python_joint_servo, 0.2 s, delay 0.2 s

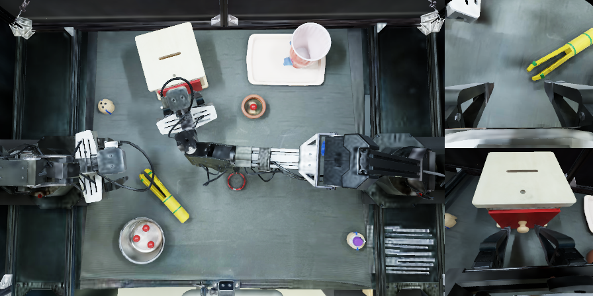R joints -5 48 -24 -62 60 100, 207 115 48, 79 23 -57, 28 -96 0, 54. L joints 0 -42 56 6 50 -14, 19 249 135, 8 -42 -91, -99 -17 0, 62. Camera 3 -6 849, 8 1 -100, 0 -100 -1
right.servo_j([-0.085, 0.845, -0.416, -1.081, 1.042, 1.753])
right.gripper.move(0.054)
left.servo_j([-0.006, -0.731, 0.969, 0.113, 0.875, -0.239])
left.gripper.move(0.062)

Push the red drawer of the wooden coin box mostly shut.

right.servo_j([-0.119, 0.858, -0.457, -1.077, 1.023, 1.726])
left.gripper.move(0.063)
